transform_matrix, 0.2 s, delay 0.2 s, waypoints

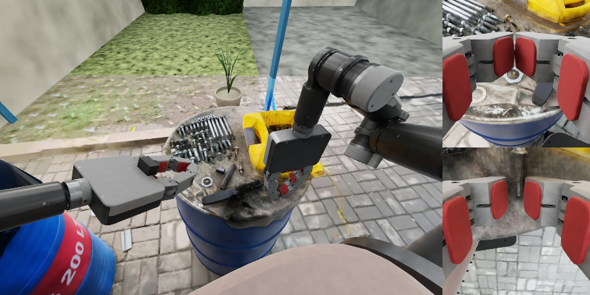R 291 -333 8, -4 1 -100, -21 -98 0, 22. L 410 -88 140, 34 -76 -56, -91 -40 -1, 9. Base. Head -24 47. Camera 72 -33 572, 63 -27 -72, -41 -91 -1
right matrix: 0.976 -0.213 -0.042 0.291 -0.213 -0.977 0.011 -0.333 -0.043 -0.001 -0.999 0.008; gripper: 0.022
left matrix: 0.214 -0.915 0.342 0.410 -0.516 -0.403 -0.756 -0.088 0.830 -0.014 -0.558 0.140; gripper: 0.009
base: 0.000 0.000 0.000
head: -0.419 0.819

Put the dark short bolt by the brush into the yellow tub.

right matrix: 0.976 -0.215 -0.039 0.295 -0.215 -0.977 0.011 -0.334 -0.040 -0.002 -0.999 0.007
left matrix: 0.215 -0.914 0.345 0.410 -0.514 -0.406 -0.755 -0.088 0.830 -0.015 -0.557 0.141; gripper: 0.008
base: 0.000 0.000 0.001
head: -0.413 0.819
